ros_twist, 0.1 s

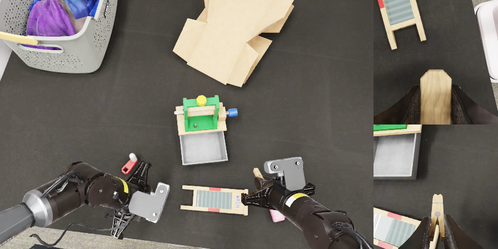R 256 -165 110, 48 34 -81, 28 -93 -22, 11. L 175 87 98, 1 -35 -94, -97 24 -10, 25. Camera 85 -12 854, 36 4 -93, 12 -99 0

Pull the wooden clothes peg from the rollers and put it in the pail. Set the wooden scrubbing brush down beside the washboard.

right_twist: {linear: {x: -0.122, y: -0.217, z: -0.035}, angular: {x: -0.75, y: 0.86, z: -0.36}}
right_gripper: {position: 0.000}
left_twist: {linear: {x: -0.066, y: -0.091, z: -0.176}, angular: {x: 0.29, y: 0.36, z: -0.72}}
left_gripper: {position: 0.015}
